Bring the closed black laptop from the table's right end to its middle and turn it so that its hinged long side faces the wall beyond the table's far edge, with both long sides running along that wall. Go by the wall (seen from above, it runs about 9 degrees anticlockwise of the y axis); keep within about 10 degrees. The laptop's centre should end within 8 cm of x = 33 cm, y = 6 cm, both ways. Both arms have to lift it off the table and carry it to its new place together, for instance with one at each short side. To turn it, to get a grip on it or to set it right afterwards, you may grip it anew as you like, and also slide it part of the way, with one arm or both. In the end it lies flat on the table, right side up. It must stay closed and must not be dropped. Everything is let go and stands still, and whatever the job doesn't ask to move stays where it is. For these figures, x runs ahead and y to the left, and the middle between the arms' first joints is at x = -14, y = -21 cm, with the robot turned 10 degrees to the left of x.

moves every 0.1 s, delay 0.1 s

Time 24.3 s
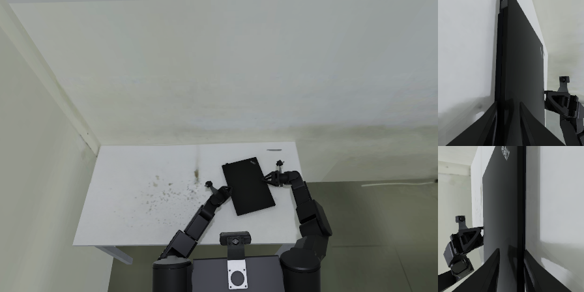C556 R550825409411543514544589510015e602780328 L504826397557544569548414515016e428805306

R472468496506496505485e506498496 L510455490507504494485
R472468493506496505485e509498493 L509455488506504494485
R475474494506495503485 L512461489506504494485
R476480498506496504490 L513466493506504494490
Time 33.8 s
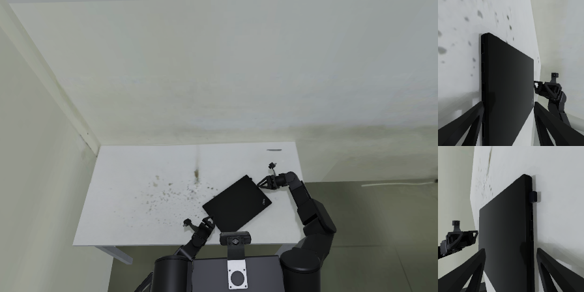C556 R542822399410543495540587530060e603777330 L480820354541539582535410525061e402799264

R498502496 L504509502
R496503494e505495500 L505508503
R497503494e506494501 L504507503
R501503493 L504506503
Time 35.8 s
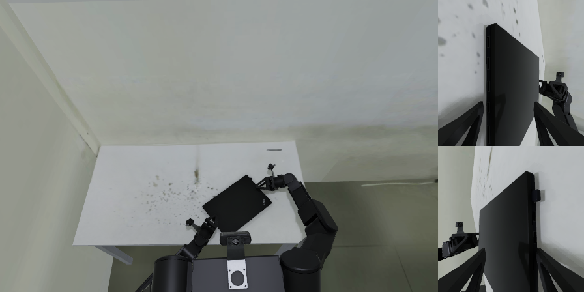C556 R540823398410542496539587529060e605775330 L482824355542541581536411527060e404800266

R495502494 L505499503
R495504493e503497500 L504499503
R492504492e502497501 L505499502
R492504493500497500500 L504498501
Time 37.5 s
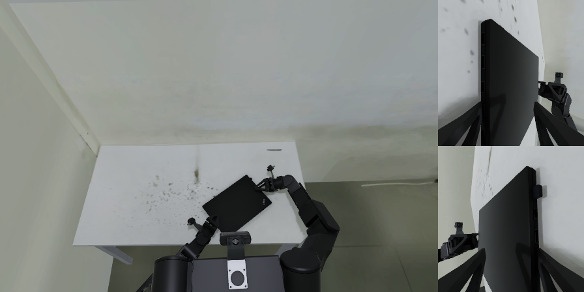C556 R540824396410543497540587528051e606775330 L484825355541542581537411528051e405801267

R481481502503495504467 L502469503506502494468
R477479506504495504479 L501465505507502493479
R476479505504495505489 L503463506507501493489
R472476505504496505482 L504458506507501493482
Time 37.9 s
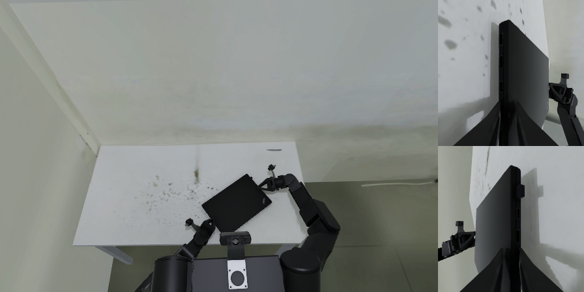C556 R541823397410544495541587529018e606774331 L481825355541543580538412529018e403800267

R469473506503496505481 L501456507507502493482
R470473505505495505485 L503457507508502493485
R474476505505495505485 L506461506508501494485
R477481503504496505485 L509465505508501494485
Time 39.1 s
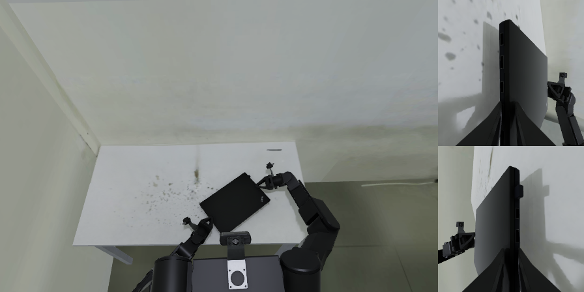C556 R537820399410543497541588526015e606773331 L477822356543544579537412529016e399797268

R462471500506501504490 L485457524509509495490
R460471497505502505490 L481458528509511495490
R457472496504503505490 L477461531508511496490
R452474494504503505490 L473463535508511497490
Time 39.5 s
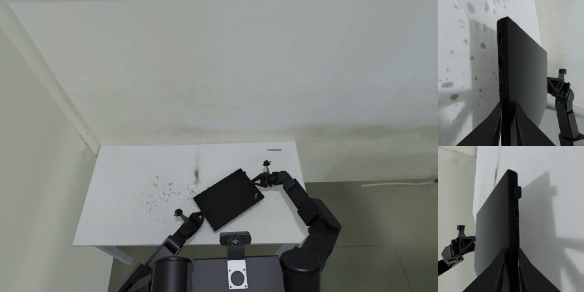C556 R529816401410543509544587521015e606773330 L466817363553543573539411524015e389789272

R449472494505504505490 L472464537508512496490e482479518
R445473494505504506490 L470467540509512497490e486483519
R441474493505504507490e479521500 L468470541508512497490
R437478493505504507490e473525500 L467475543507512497490
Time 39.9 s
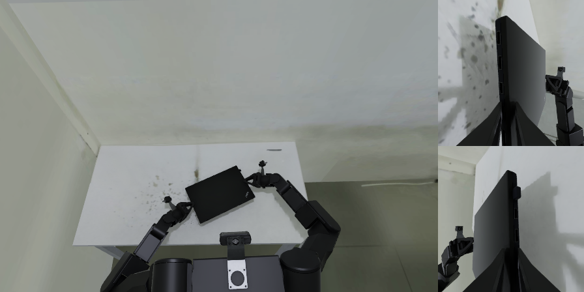C556 R520814403414545523549586515015e605776329 L452815375566542562542411516015e382781280

R435478492505505509490 L467477545508512498490
R436480492504504508490 L471483544507511497490
R436482492504504508490 L474486543507511497490e510503533
R438484492505503508490 L478492541506510497490e515506535
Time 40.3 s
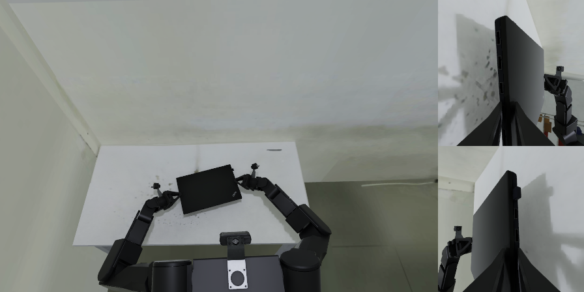C556 R506816404418543538549587508015e597784328 L434816388576542550545411506015e381777291

R441486493504503507490 L483497540505508496490
R445486493504502507490 L489498537505508497490
R446486493504501507490 L491498536505507498490
R451486493503500507490 L497499529504506497490
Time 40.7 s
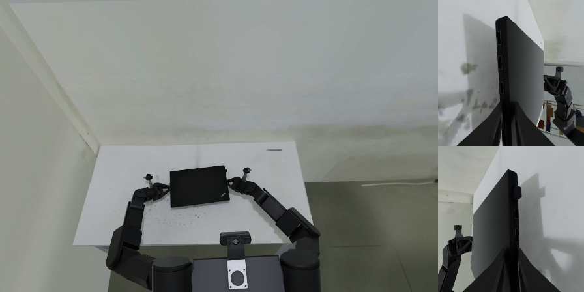C556 R496821404423542548549587502015e588790328 L422820398581541542545411500015e385777303

R455485493504499507490e470514500 L502499525504504497490
R462482493504497506515e476511500 L510496517504503497516
R466480494503497507515 L518491513504502497516
R471475499504497506531 L524486509505503497532
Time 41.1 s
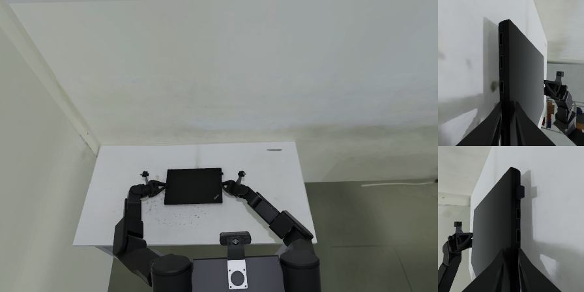C556 R489825402424543548549587501029e582793327 L417825402581542541545411501030e389776311

R475474502505498506518 L525483508505504497519
R482478503504499504520 L520484506504503497520
R488483504503500502512 L515486504503502498512
R497489506502501501506 L507491502502501499506
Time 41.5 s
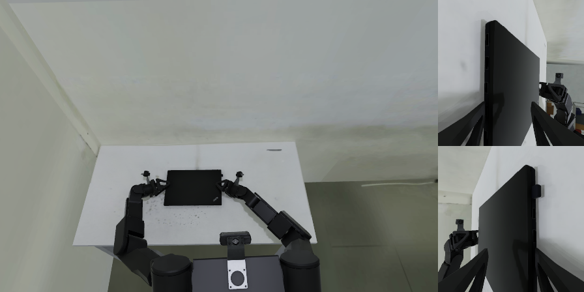C556 R487824402423542548549587501059e581794327 L419824403581541541545411502059e389777311

R507495507501502500500 L499495501502500500500
R513496507 L494496500
R518497506501502499500 L489496499501500500500
R520494506 L485494501
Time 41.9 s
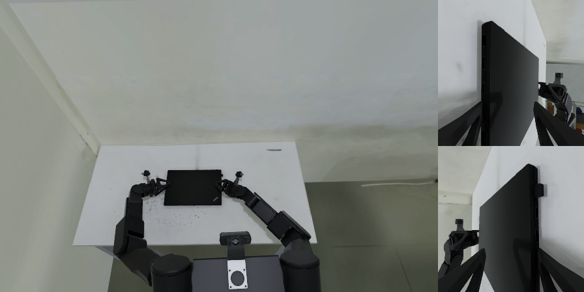C556 R487824401423542548548587501060e581794327 L419824403582541540545411500060e389776312

R525493507 L482493502
R521494507 L484494502
R515497507 L488495501
R509497505 L491496500
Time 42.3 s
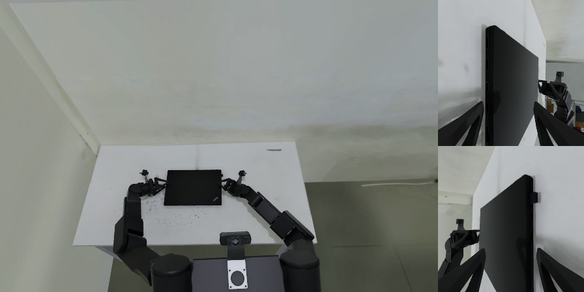C556 R491822402423542548549587502060e584793326 L416823403582541540545411500060e389775312

R509498505 L491495500
R509498505 L491495500
R509498505 L491495500
R508499504 L493497500
R506500502 L498498500
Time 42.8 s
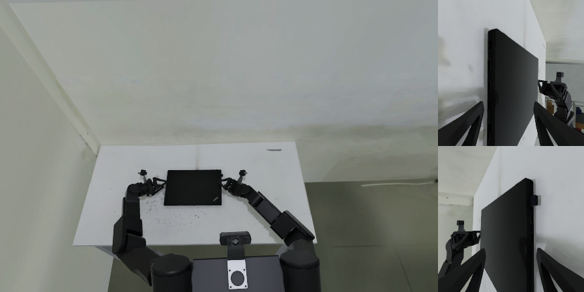C556 R493822403424542549549587502060e584793326 L414822403581541541545411500060e388775312

R503500501 L500500499
hold
hold
hold
R503490500500502499520 L497488500501499501520
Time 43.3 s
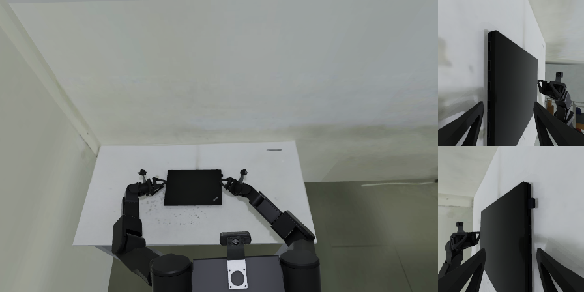C556 R493821403424542549549587501060e585793326 L414822403581541542545411500060e387774311

R505478500501504498520 L494477500502497501520
R504459500504503499531 L495459499504497502531
R501448500505502500522 L499455496503498502522
R501448501506502500511 L504457496504501502511
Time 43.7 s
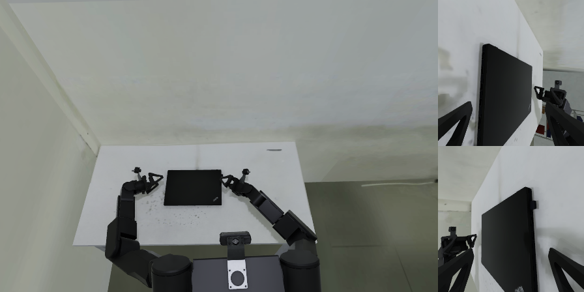C556 R496813402429546553552585497098e587791326 L409809404577542548546411503098e382771306

R502449504506501500500 L504463498504501502500
R501469503504500500500 L505481498
R500484504504500501500e498500501 L505494497
R499495503e496503499 L505502498
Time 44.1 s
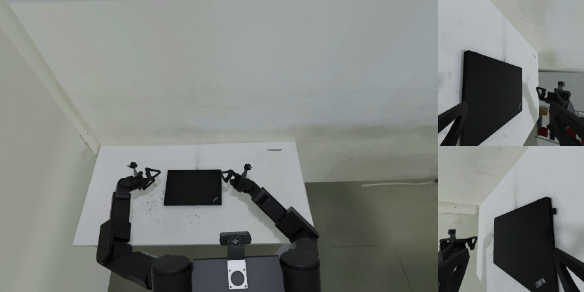C556 R497801403429543556552586500098e589789328 L409799404576542550548412500099e378767303

R499497502 L505503498
R497501499 L505503498
R497501499 L505503498
R497502499 L504503498
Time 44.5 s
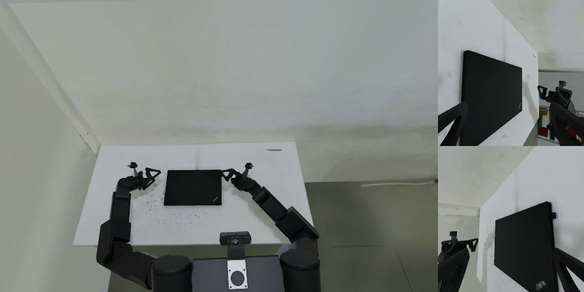C556 R498800404430542558552585501098e589790328 L409799404576542550548412500099e378767303

R497501499 L504502499
R497501499 L503501499
R497500500 L502501500
R498500500 L501502500
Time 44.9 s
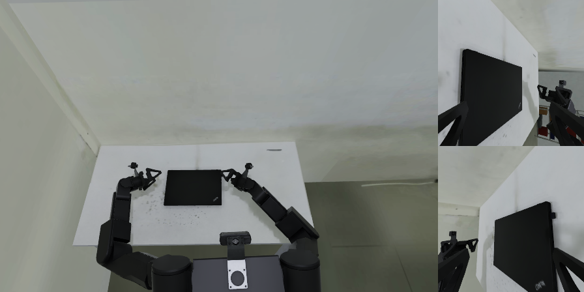C556 R498800404430542558552585501098e589790327 L410799404576542549548412500099e378767303

hold
hold
hold
hold
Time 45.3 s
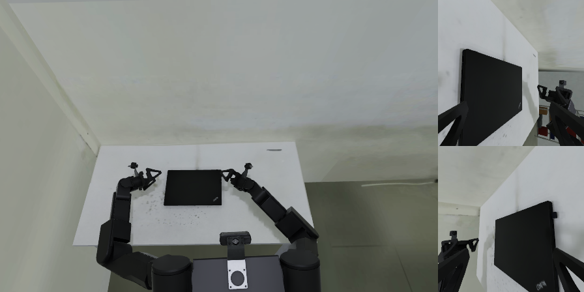C556 R498800404430542557552586501098e588790327 L410799404576542549548412500099e378767303

hold
hold
hold
hold
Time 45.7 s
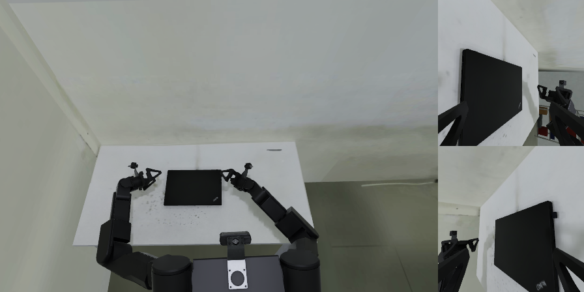C556 R498800404430542557552586501098e588790327 L410799404576542549548412500099e378767303

hold
hold
hold
hold
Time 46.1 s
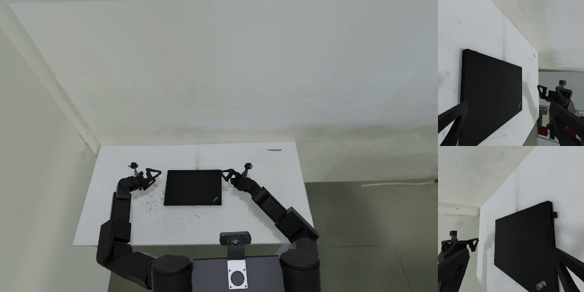C556 R498800404430542557552586501098e588790327 L410799404576542549548412500099e378767303

done
